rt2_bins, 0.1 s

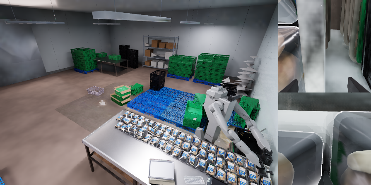R 824 -177 17, 37 31 -87, 53 -85 -8, 0. L 720 -3 50, 1 -2 -100, -48 88 -3, 53. Base. Camera 966 -2040 1727, -79 42 -45, 47 88 0

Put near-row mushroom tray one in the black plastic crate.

0 129 128 128 129 128 128 255 128 128 128 128 128 128 101 128 128 128
